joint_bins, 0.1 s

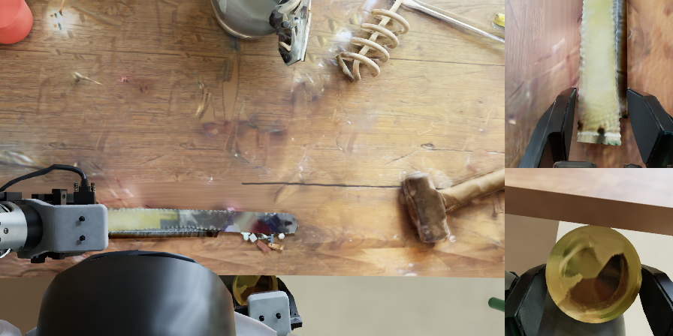R joints 51 -13 22 -8 -3 -14 -2, 30 -134 -54, 69 10 -72, 13 -99 0, 60. L joints -32 84 -66 -46 -30 29 -17, 115 81 12, 2 -57 -82, -100 -4 0, 39. Camera 147 7 853, 5 -14 -99, 3 -99 15

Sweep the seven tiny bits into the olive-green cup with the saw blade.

128 128 128 128 128 128 128 144 129 129 127 127 129 127 129 111
